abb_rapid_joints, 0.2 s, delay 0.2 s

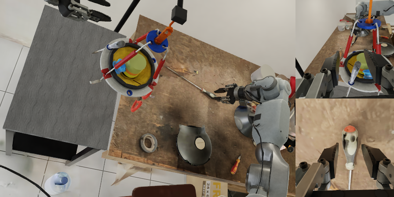R joints -6 49 0 36 151 -5 78, 627 -498 29, 22 21 -95, -95 27 -16, 37. L joints -28 -19 58 -92 -77 9 56, 518 140 411, 25 -92 -29, -97 -25 -1, 36. Camera 82 235 926, 40 -37 -84, 11 -89 44
T_ROB_R: MoveAbsJ [-6.2,48.5,-0.2,35.7,150.6,-4.8,77.6], vmax, fine, tool0;
T_ROB_R: g_MoveTo 36.6;
T_ROB_L: MoveAbsJ [-27.8,-18.5,57.9,-92.4,-77.1,9.0,56.3], vmax, fine, tool0;
T_ROB_L: g_MoveTo 35.7;

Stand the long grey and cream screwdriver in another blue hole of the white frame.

T_ROB_R: MoveAbsJ [-6.5,49.3,0.2,34.2,150.1,-5.5,76.5], vmax, fine, tool0;
T_ROB_R: g_MoveTo 36.4;
T_ROB_L: g_MoveTo 36.4;
